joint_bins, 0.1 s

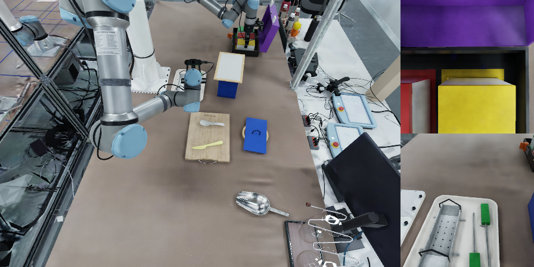R joints 34 -84 104 -20 127 -4, 323 -197 176, -7 70 -71, 100 9 -1, 45. L joints -56 -127 -63 -111 -125 -42, 679 390 61, 2 0 -100, -5 -100 -1, 71. Camera 419 -1121 994, -3 57 -82, 100 7 1

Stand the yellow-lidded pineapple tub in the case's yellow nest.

128 128 128 128 128 128 131 128 128 128 128 128 128 107
